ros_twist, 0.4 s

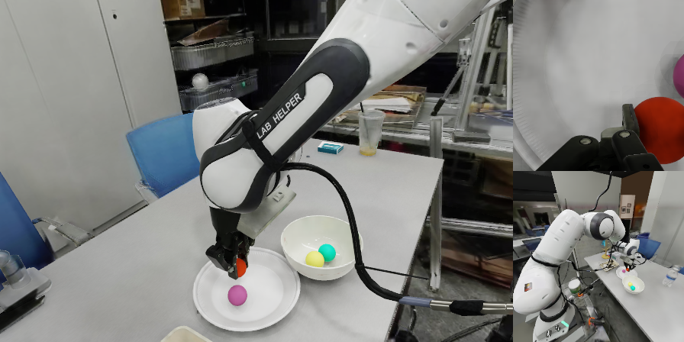R 681 50 59, -3 2 -100, 2 100 2, 33. Camera 361 412 519, 51 -73 -45, -84 -55 -7

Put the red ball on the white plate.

twist: {linear: {x: 0.000, y: 0.000, z: -0.029}, angular: {x: 0.00, y: 0.00, z: 0.00}}
gripper: {position: 0.018}
